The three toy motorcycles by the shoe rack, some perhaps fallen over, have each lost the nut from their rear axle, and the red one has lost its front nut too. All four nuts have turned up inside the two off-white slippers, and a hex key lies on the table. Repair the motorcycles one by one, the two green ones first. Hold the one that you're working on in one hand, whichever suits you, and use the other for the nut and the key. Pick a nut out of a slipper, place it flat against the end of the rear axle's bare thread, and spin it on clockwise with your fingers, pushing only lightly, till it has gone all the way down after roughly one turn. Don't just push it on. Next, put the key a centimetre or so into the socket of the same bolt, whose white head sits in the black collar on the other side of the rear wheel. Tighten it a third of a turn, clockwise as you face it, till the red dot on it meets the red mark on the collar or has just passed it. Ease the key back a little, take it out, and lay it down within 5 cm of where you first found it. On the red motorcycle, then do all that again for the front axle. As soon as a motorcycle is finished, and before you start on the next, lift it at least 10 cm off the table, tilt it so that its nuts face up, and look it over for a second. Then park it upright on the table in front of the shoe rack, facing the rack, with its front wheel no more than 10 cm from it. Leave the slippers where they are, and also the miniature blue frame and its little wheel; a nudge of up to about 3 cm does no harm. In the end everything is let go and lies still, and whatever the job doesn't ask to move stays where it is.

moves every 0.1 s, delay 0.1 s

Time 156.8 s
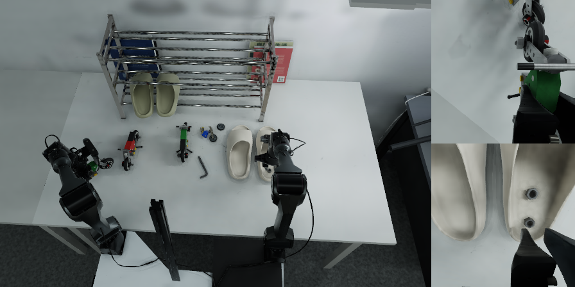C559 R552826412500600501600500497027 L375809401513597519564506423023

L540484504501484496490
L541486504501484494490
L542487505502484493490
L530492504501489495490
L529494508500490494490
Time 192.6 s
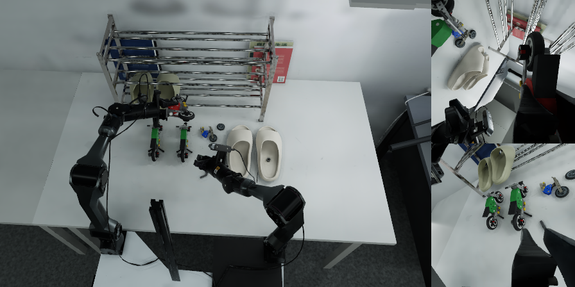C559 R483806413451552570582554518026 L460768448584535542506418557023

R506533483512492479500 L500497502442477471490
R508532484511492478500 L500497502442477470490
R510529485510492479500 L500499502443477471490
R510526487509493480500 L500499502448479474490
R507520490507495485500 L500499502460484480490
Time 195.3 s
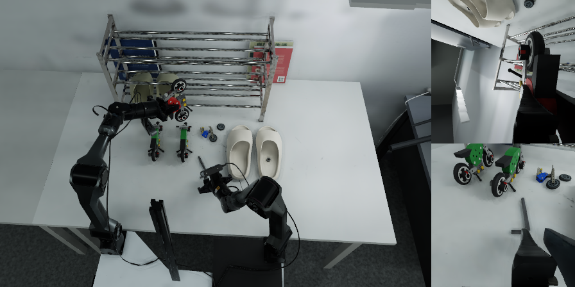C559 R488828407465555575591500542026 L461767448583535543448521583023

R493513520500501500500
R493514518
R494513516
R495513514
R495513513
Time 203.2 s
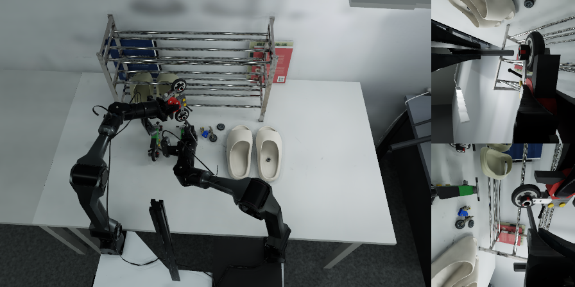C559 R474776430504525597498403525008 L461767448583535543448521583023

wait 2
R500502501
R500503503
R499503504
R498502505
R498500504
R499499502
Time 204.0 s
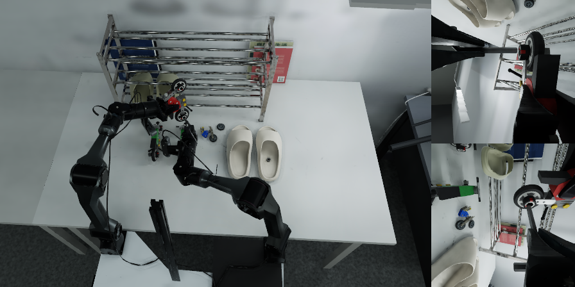C559 R474777432504525597498403525008 L461767448583535543448521583023

hold
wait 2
R498498502
R497498505
R497499504
R499500502
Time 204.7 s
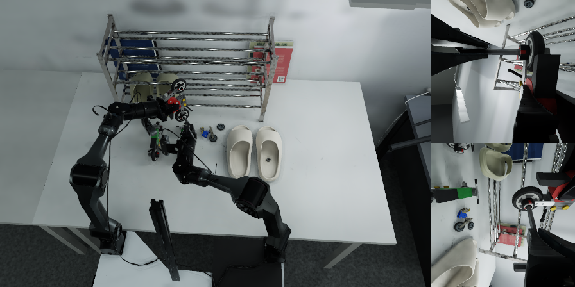C559 R473777433504524597499403525008 L461767448583535543448521583023

hold
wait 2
R498500502
R497501503
R496501504
R496502504
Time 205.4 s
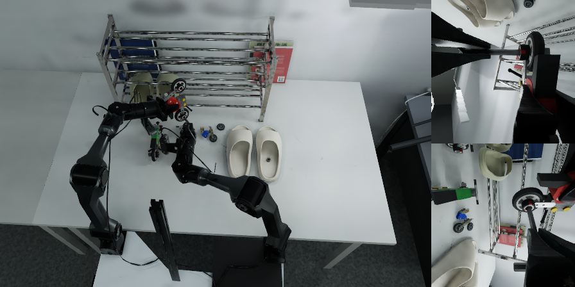C559 R473777434504524597499403524008 L460767448583535543448521583023

R497501503
R498501501
R499500500498501503493
R499500499495501507493
R499500499491503514493
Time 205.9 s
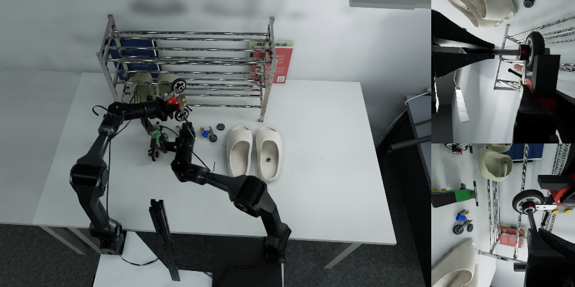C559 R472777435504525597500403525008 L460767448583535543448521583023

R499500499489503518493
R499500499487504521493
R499499498486504522493
R500499498486504522493
R500499498486504522493
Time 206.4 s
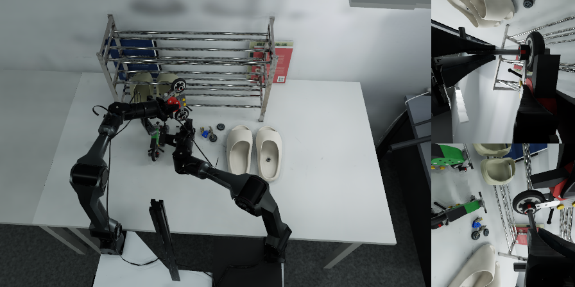C559 R472778435502541591525411539008 L460767449583535544448521582023

R500499498487504522493
R500499498487504522493
R500499497487504522493
R500499497486504523493
R500499498486504522493
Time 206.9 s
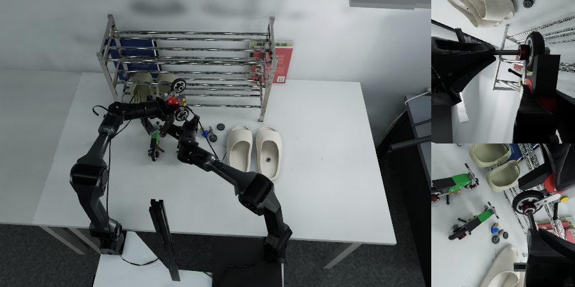C559 R472778435494556583552431551008 L460767449583535544447521582023

R500499498486504522493
R500499497487504522493
R500499498487504522493
R500500498486504522493
R500499498486504522493
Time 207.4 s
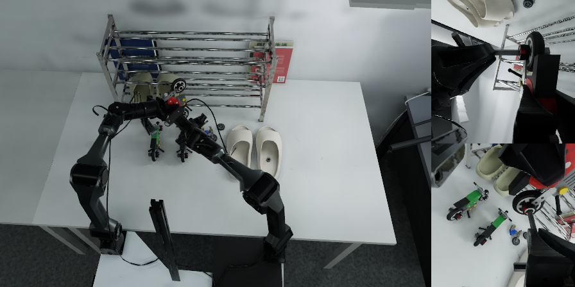C559 R472778436481567572573461556008 L460767449583535544447521582023

R500499498487504522493
R500500498487504522493
R499500497487504522493
R499500497487504522493
R499500498487504522493
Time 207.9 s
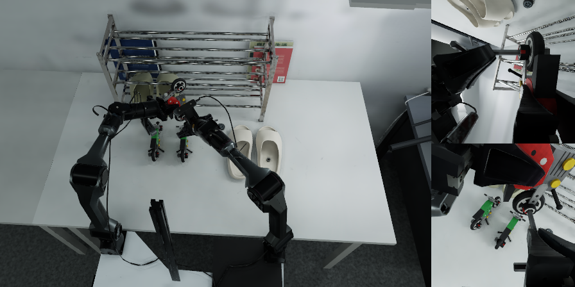C559 R472778436465571560584495554008 L460767449583535544447521582023

R499500497487504522493
R499500497487504522493
R500500497487504521493
R500500497487504521493
R500500497487504521493
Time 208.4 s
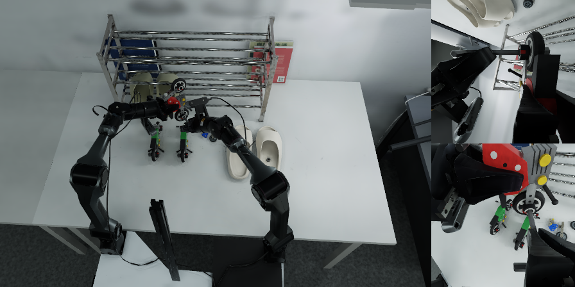C559 R472778436448569550584530546008 L460767449583535544447521582023

R499500497487505522493
R499500497487505522493
R500501497487504522493
R499501497487504522493
R499501497489503518493
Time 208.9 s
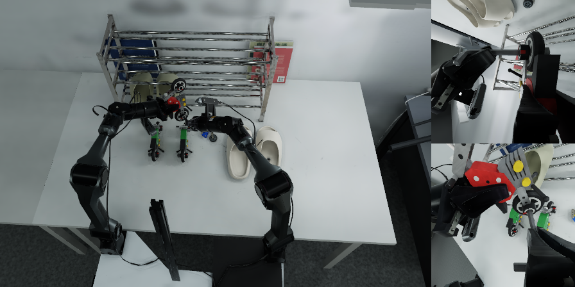C559 R472778436432560543573561531008 L460767449583535544447521582023

R499500497491503515493
R499500497494502509493
R499500497496500505493
R500500497498500503493
R500500497
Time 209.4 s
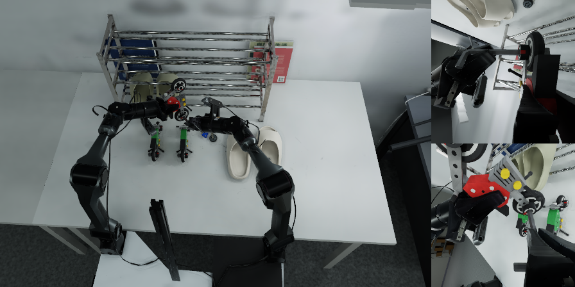C559 R472778436425553540564573522008 L460767449583535544447521582023

R499500497
R499500497
R499500497
R500500497
R500500497
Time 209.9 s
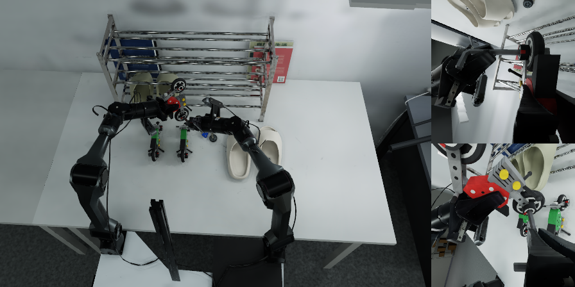C559 R472778436425552540563575521008 L460767449583535544447521582023

R499500497
hold
hold
R499500498503498494493
R498500498506496489493
R501499498506497491493
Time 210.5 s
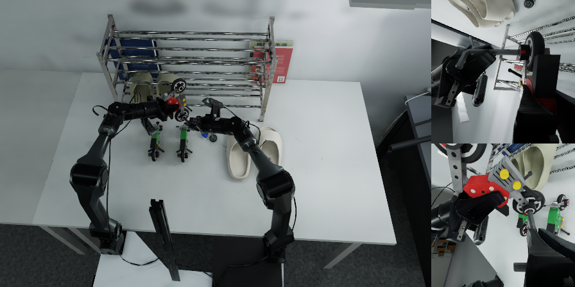C559 R472778435426553540564573523008 L460767448583535543448521583023

R502499497503499495493
R504498494
R505498491
R507497487
R508496484
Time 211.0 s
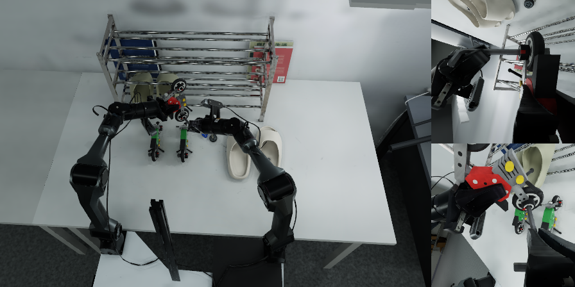C559 R474777433428556541568568527008 L461767448583535543448521583023

R508500482501501498493
R508505480502501496493
R509517481504503491493
R508527483507505488493
R507525488507505489493
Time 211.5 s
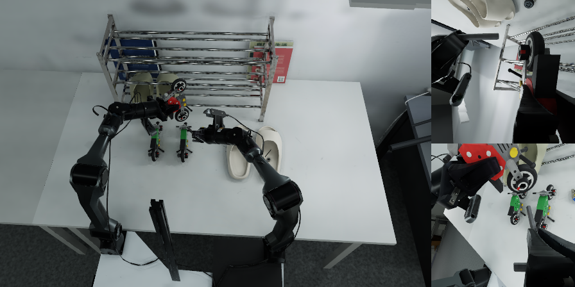C559 R477782423432561541573563527008 L461767448583535543448521583023

R508528492510505488493 L500500499517507508490
R510529495512504487493 L500500499533513517490
R508523498512504488493 L500500500535514518490
R506525502513502489493 L500500500538515519490
R504527506515500490493 L499500500543517521490
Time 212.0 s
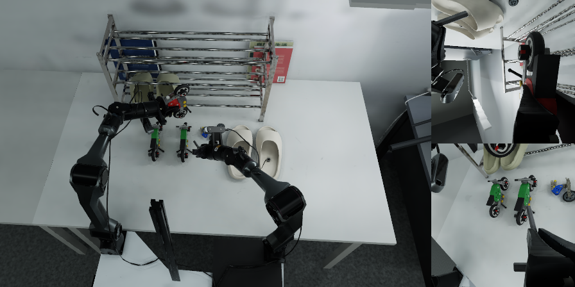C559 R482797417447568550585544529008 L460767448583535543458489590023

R502523507514499491493 L499500500538515519490
R498528511514498491493 L500500500536514518490
R495533513513498491493 L500500499535514518490
R493537514514498492493 L500500499538515519490
R494525511510498495493 L500500500527510513490
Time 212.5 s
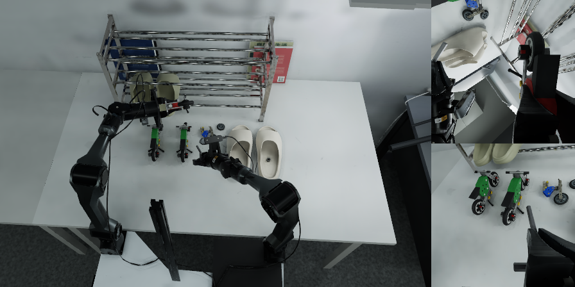C559 R483810419455567559589528536008 L460768448583535543488436576023

R493524508512498495493 L500500500529511514490
R492528505514498494493 L500501500533513517490
R492532504515498493493 L500501499537514518490
R497530503515499492493 L500501499539515519490
R501524503514501493493 L499501499538515519490
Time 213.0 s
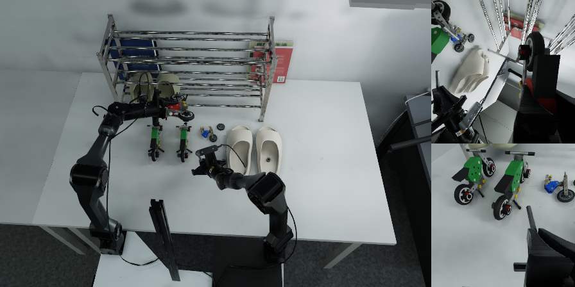C559 R482825420460562567590512543008 L460768448583535543517410540023

R502518503512501494493 L499501500534513517490
R502512503510501495493 L500501499526510513490
R500510503507501497493 L500501499526510513490
R498509503505500499493 L500501499527511514490
R498508503503500500493 L500500499527510513490
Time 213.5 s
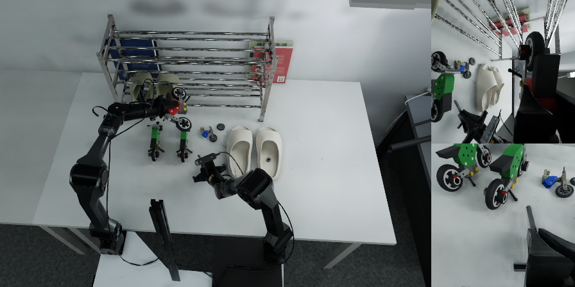C559 R483833420465558574590500543008 L460768449583535543541409494023

R497508502 L500500499524510512490
R496506502503500501493 L500501499520508510490
R496506502503500502493 L500501499529512515490
R496506502503499502493 L500501500539515520490
R496505501 L500501499537514518490
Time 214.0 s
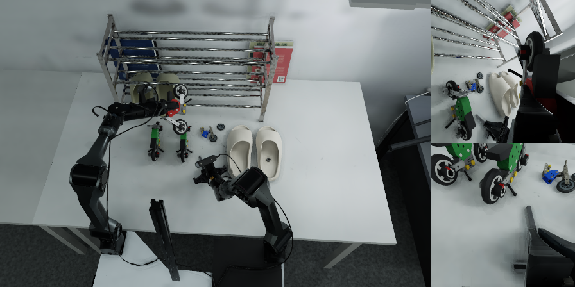C559 R484836420466557575591498542008 L460767449583535543553427457023

R496503501 L500501499523509511490
R497502500 L500501499510504505490
R497502500 L501501499503502502490
R497502500
R497502500
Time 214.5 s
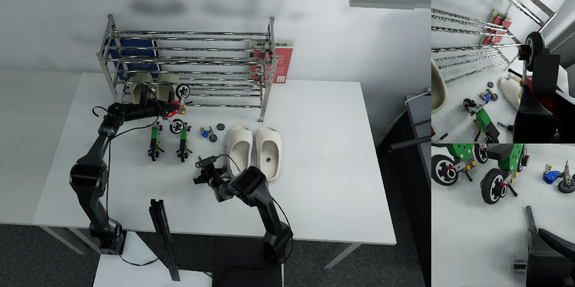C559 R484837420466556576591499542008 L460767449583535543555448435023

R497502500
R498502500
R498501499
hold
hold
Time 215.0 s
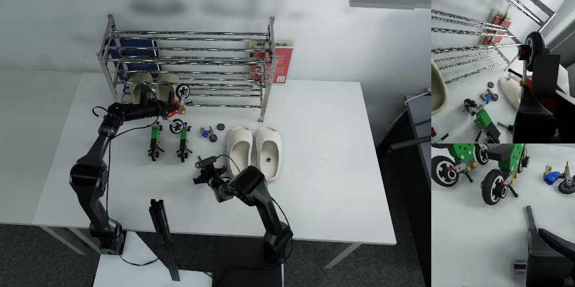C559 R483837421465555576590499543008 L460767449583535543555449435023

hold
hold
hold
R500501500499500499520
R500501500499500499520
R500500501499500500514
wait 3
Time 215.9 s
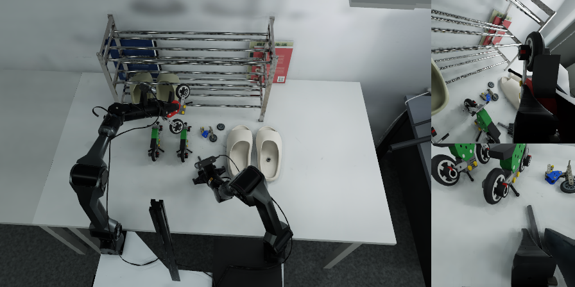C559 R483837420465555576590499543027 L460768449583535543555449434023

hold
R501492500
R501484499
R505472504498501500500
R510461510498502502500
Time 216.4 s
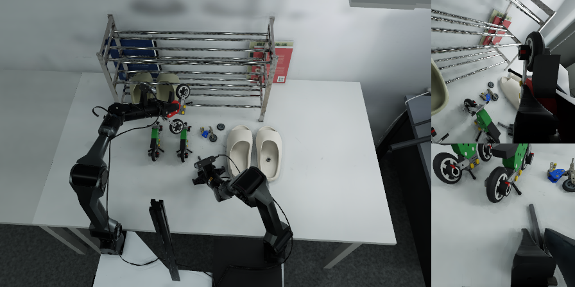C559 R482836419464558573590499544027 L460768449583535543555449434023

R523464516493504502500
R532471520489505502500
R530480517489504502500
R532482512490504501500
R535480508490505500500
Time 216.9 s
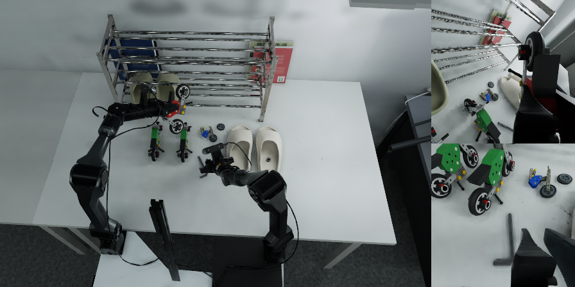C559 R492827424467569565592507539027 L460768449583535543555449434023

R540477507489506499500
R528481506493504499500
R528482504493504498500
R533482502491504497500
R538480503490506497500
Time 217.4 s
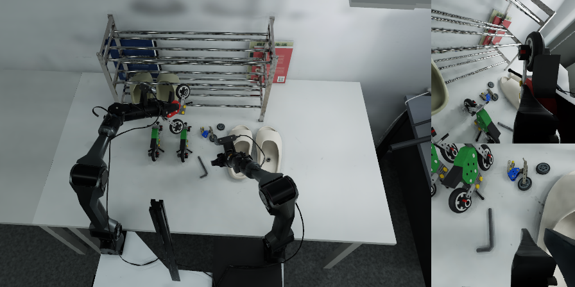C559 R505822424473580554594510532027 L460768449583535543555449434023

R541482503488506496500
R542485503487507496500
R535488503490506496500
R536491503489507496500
R540493504487508495500
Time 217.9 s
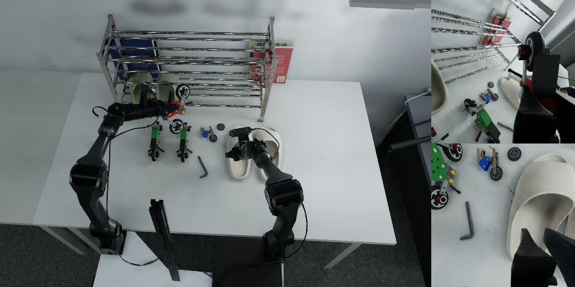C559 R521818424482591538597509523027 L460768449583535543555449434023

R534496505489507496500
R536500503488508496500
R539501503487509496500
R534501503489508496500
R535503502488508496500
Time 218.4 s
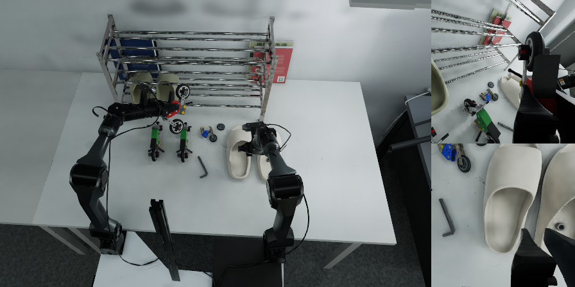C559 R535817425491597521599506512027 L460768449583535543555449434023

R535504501488508496500
R535504501489509496500
R529507500492508497500
R522509501494506498500
R517510502496505498500
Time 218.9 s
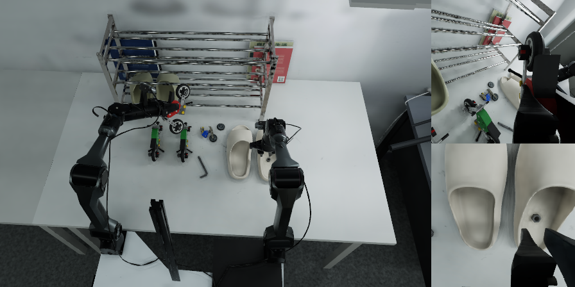C559 R548819425498600505600502501027 L460768449583535543555449434023

R514508503497504498500
R511505503499503499500
R507505504
R504506504
R503508505
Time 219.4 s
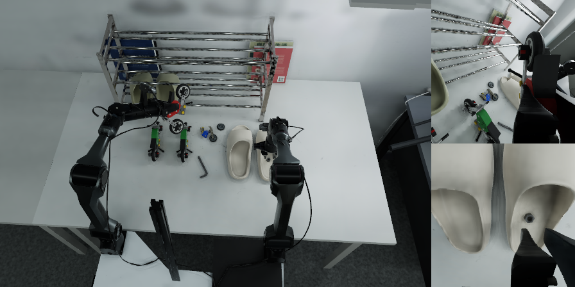C559 R552823424500600500600500498027 L460768449583535543555449434023

R503509504
R502509504
R502506505
R502504505
R502503505
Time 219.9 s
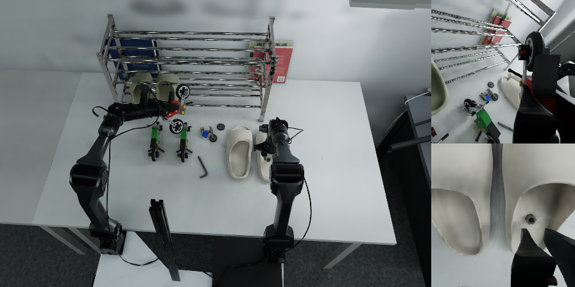C559 R552825424500600498600500498027 L460768449583535543555449434023

R502502505
R502502505
R502502504
R502502503
R502501502
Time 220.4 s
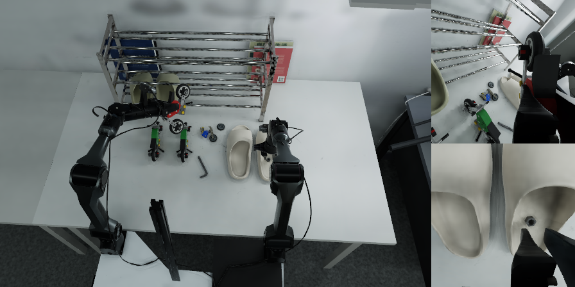C559 R552826425500600500600500498027 L460768449583535543555449434023

R501500502
hold
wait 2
R500501500500505500500
R500502500500509500500
R500504501500516501500
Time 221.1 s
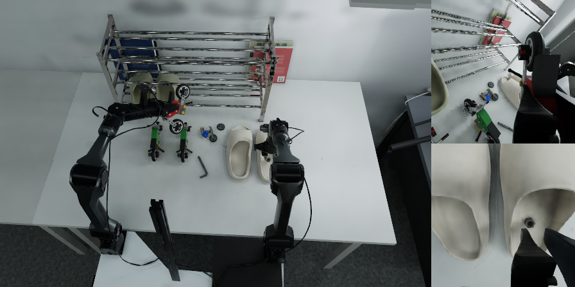C559 R552826425500600501600500495027 L460768449583535543555449434023

R499506501499520501500
R500510500499522501500
R500512500499523500500
R500515500500516500500
R500517500500508500500
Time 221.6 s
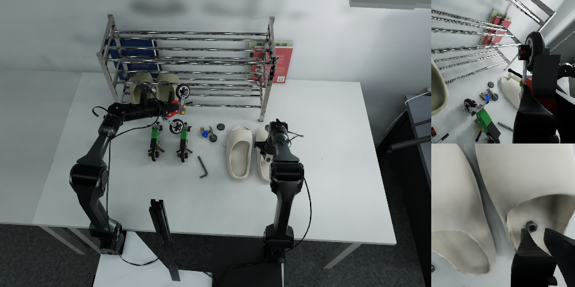C559 R552829426499600500594501467027 L460768449583535543555449434023

R499516500
R499515500
R499512500
R499509500
R499509500
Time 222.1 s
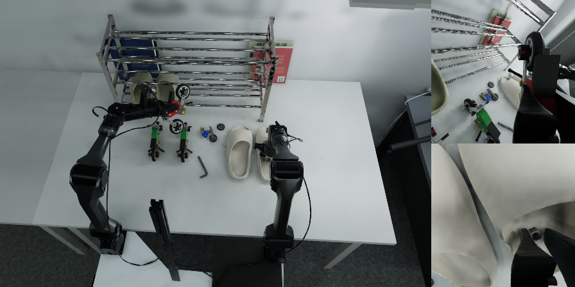C559 R552834426499600501593501463027 L460768449583535543555449434023

R499509500
R499508500500500499473
R499508500500500499473
R497509500500500500485
R497508500500500500486
R497508500500499500486
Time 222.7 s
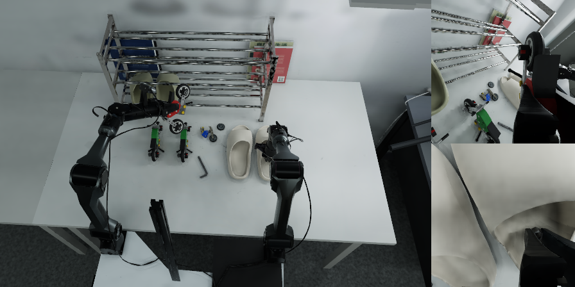C559 R553834426500600501592500462016 L460768449583535543555449434023

R497500499
R497493499
R497489499
R497489499
R497486500
R497483500
R497482500
R498483500
R498483499
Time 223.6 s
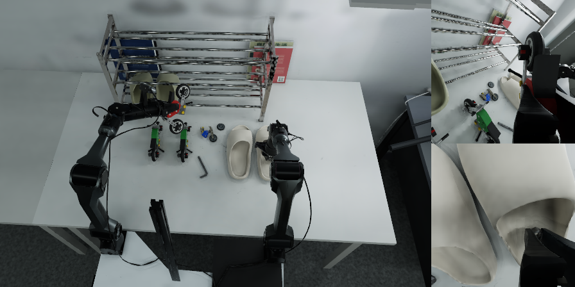C559 R553831426500600501593500462016 L460768449583535543555449434023

R498483499
R497484500
R497488500
R498490500
R498492500
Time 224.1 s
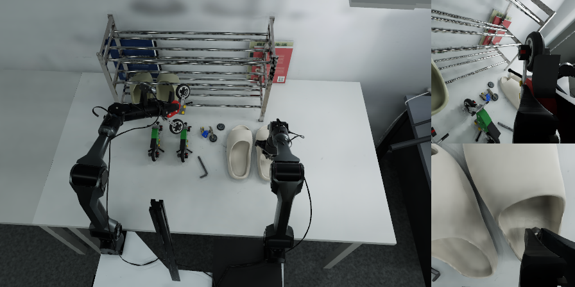C559 R553828426500600501593500462016 L460768449583535543555449434023

R497492500
R497492500
R498492500
R498493500
R498496500
R499498500
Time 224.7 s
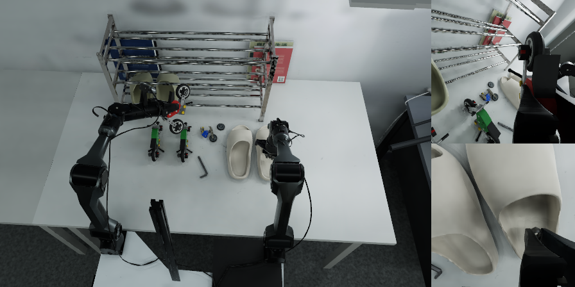C559 R553826426500600501593500462016 L460768449583535543555449434023

R499500500
R500500500
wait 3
R499494500 L510511500495500498490
R498488500500498500490 L520522500490500497490
R497484500501496500490 L528531501487501495490
R498487500501496500490 L523528501488500496490
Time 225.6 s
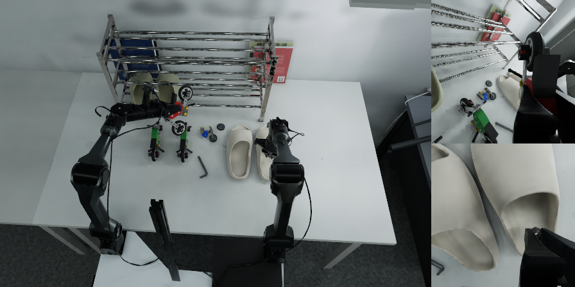C559 R552824426500600501593501463016 L464771448585535540553445436023

R496489500502492500490 L522529502488498496490
R494490500503488499490 L524531502486498496490
R493489500504485499490 L529534502485498495490
R494492500502488500490 L522527501488498496490
R495494500502488500490 L523527500488498496490
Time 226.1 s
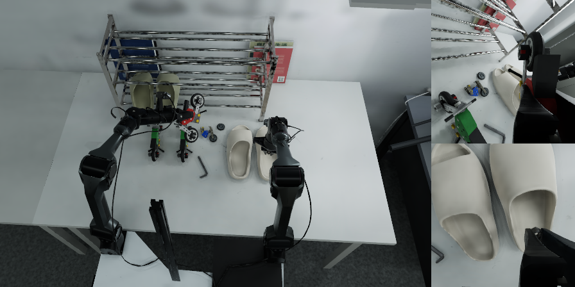C559 R551818426500600506597501475016 L474783449586537534550432446023

R493494500503487499490 L525528501487497496490
R491492500504484499490 L529533501484497495490
R493495500503488500490 L522526500488498496490
R492495499503485500490 L512513501493498498490
R490494499504481499490 L505503501498498499490
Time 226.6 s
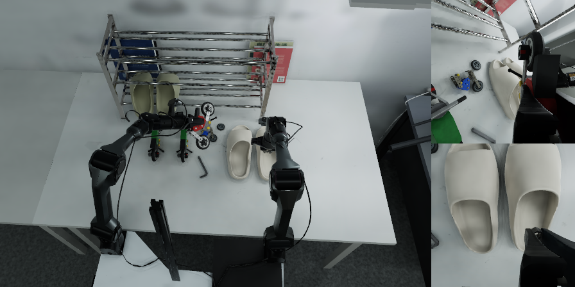C559 R549815426501600510600500493016 L483794448588538529548422459023

R487492500506477498490 L502499501
R486491501507475498490 L502499501
R485491502508475498490
R485491502508475498490
R485492502508476498490
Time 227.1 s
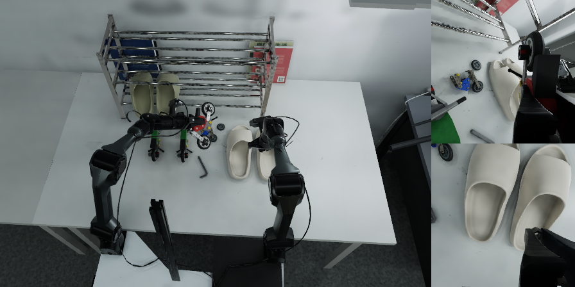C559 R544810426499599517597496525016 L484795449587538530548422460023

R485491501508476498490
R484491501509476498490
R484491501509476498490
R483492502509476498490
R482492502509476497490
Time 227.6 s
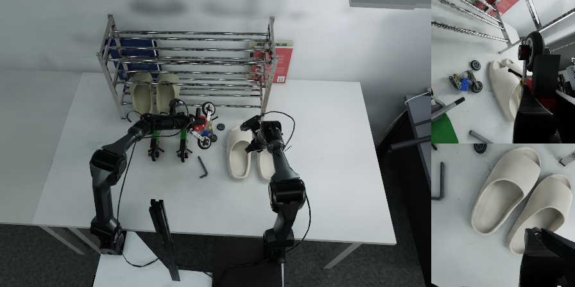C559 R539805426495596527583489555016 L484795449587538530548421461023

R480492502509475497490
R479492501509475498490
R478492502509476498490
R477492502509476498490
R475492502509476498490
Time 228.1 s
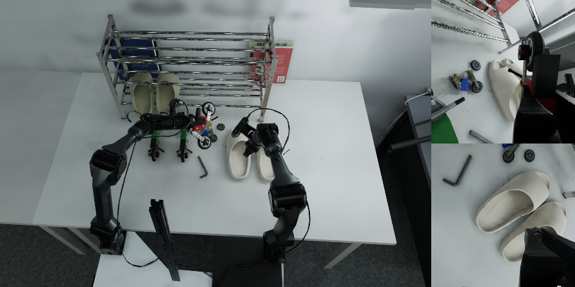C559 R531801425488593534559479578016 L484795449587538530548421461023

R474492502508476498490
R473493502508476499490
R473492503509476499490
R471490504510476499490
R471488505511477499490
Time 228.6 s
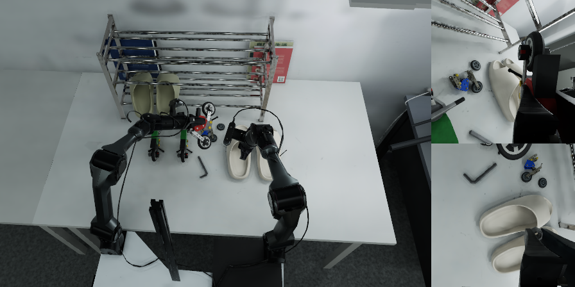C559 R522799425478591536528470591016 L484795449587538530548421461023

R470488505511477499490
R470488504511477499490
R469488504512477499490
R469489504512477500490
R468490503512477500490
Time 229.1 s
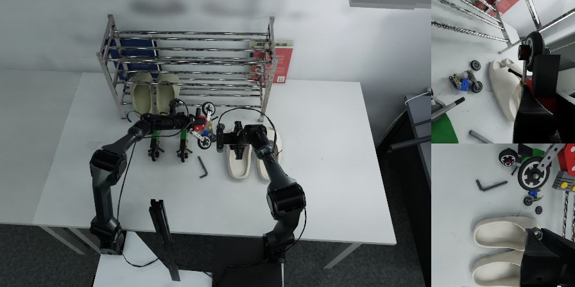C559 R510795424468586539495458591016 L484795449587538530548421461023

R468491503511477500490
R467492503511478499490
R469495503511479499490
R477498503508486500490
R481503506505490501490
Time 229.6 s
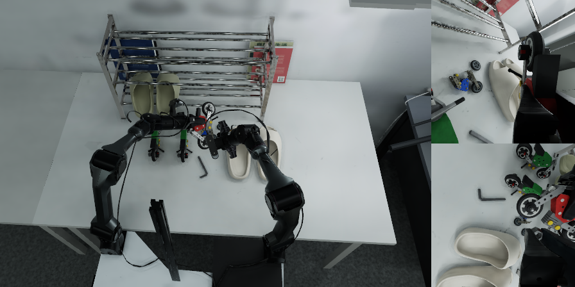C559 R498791423456581538466446577016 L484795449587538530548421461023

R483507508504494501490
R484509509503495501490
R487508508502497501490
R491508508
R492508508
